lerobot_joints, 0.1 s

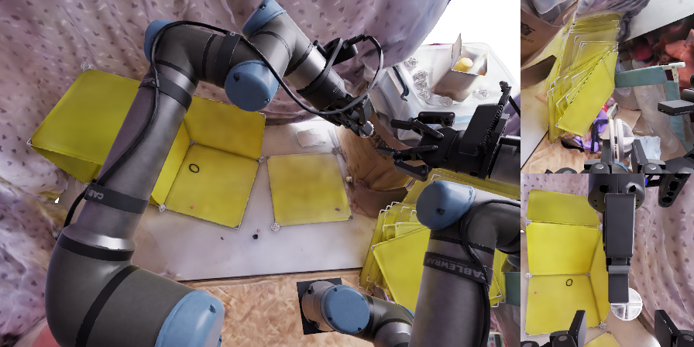R joints -113 -59 -107 -74 142 -70, 332 -325 657, 61 61 -50, 78 -57 25, 61. L joints -115 -103 -62 -109 35 22, 367 -286 636, -37 -74 -56, -50 -34 79, 19. Camera 64 -7 1098, 41 -8 -91, -9 -99 5
{"right_j1.pos": -112.8, "right_j2.pos": -58.6, "right_j3.pos": -106.9, "right_j4.pos": -74.1, "right_j5.pos": 142.0, "right_j6.pos": -70.2, "right_grip.pos": 70, "left_j1.pos": -114.6, "left_j2.pos": -103.0, "left_j3.pos": -62.4, "left_j4.pos": -109.1, "left_j5.pos": 35.0, "left_j6.pos": 22.0, "left_grip.pos": 22}

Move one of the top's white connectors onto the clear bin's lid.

{"right_j1.pos": -112.1, "right_j2.pos": -58.8, "right_j3.pos": -107.2, "right_j4.pos": -72.7, "right_j5.pos": 141.6, "right_j6.pos": -69.1, "right_grip.pos": 70, "left_j1.pos": -114.5, "left_j2.pos": -103.1, "left_j3.pos": -62.3, "left_j4.pos": -109.1, "left_j5.pos": 34.9, "left_j6.pos": 22.1, "left_grip.pos": 0}
